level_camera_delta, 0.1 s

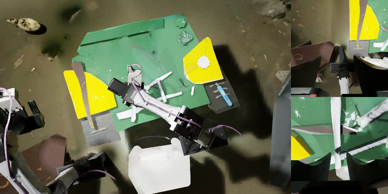R -61 1159 98, 2 98 20, 100 -1 -3, 39. L -435 896 2, -12 88 45, 97 -1 26, 86. Camera 1210, -1 100 9, 100 1 0

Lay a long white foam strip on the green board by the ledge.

R499502501500500500499 L501497499502501501501
